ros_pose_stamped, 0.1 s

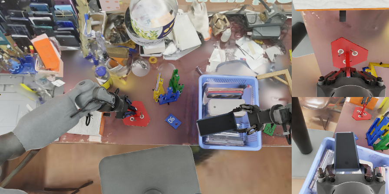R 290 -343 167, 12 56 -82, 98 4 17, 67. L 401 13 100, -12 -46 -88, 96 -26 0, 10. Camera 177 11 1228, 24 -4 -97, -18 -98 0
right_pose: {position: {x: 0.2899, y: -0.3433, z: 0.1668}, orientation: {x: -0.641, y: -0.706, z: -0.262, w: 0.152}}
right_gripper: {position: 0.0671}
left_pose: {position: {x: 0.4014, y: 0.0135, z: 0.1004}, orientation: {x: 0.771, y: 0.588, z: -0.194, w: 0.150}}
left_gripper: {position: 0.0099}

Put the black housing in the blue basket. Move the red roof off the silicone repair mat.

right_pose: {position: {x: 0.2809, y: -0.3570, z: 0.1574}, orientation: {x: -0.668, y: -0.669, z: -0.271, w: 0.182}}
right_gripper: {position: 0.0568}
left_pose: {position: {x: 0.4006, y: 0.0131, z: 0.0794}, orientation: {x: 0.770, y: 0.590, z: -0.195, w: 0.147}}
left_gripper: {position: 0.0003}
